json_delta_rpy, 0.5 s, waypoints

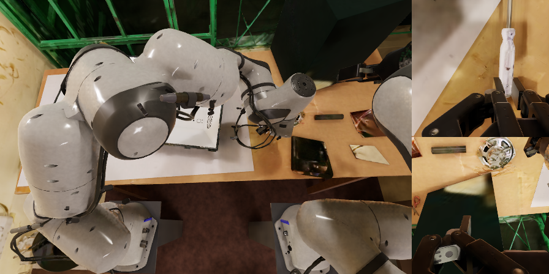R 344 -355 374, 45 3 -89, 1 100 4, 89. L 355 -203 43, 9 4 -100, 60 -80 2, 18. Camera 3 1 833, 37 4 -93, 2 -100 -4

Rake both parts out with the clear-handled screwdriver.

{"left": {"position": {"x": 62.7, "y": 29.0, "z": 4.9}, "rotation": {"roll": 0.8, "pitch": 0.9, "yaw": 18.3}, "grip": 0.00}}
